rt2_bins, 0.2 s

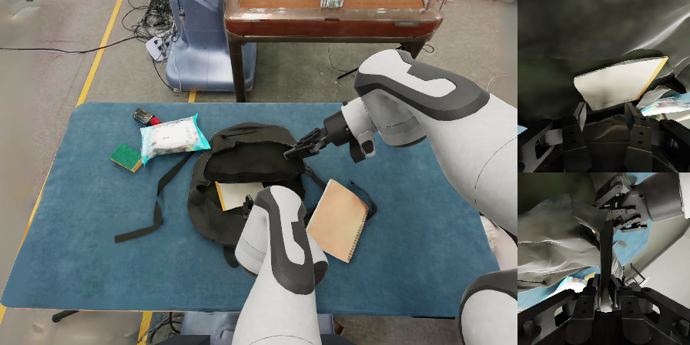R 547 -111 226, -18 82 -55, -76 24 61, 11. L 473 -21 81, 69 35 -63, -25 94 24, 45. Camera 215 -40 855, 40 2 -91, 0 -100 -2

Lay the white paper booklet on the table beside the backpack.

0 128 128 128 128 128 128 255 137 119 114 130 124 137 134
